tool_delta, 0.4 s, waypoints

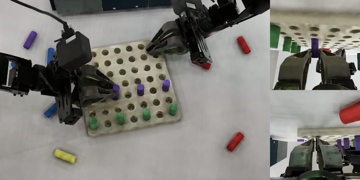R 37 674 403, -82 55 -16, 18 -3 -98, 2. L -49 657 303, 81 58 11, -18 8 98, 12. Camera 702, 0 91 42, 100 0 0

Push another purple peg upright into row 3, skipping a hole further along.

R511505509499504500499 L504501504499500499488
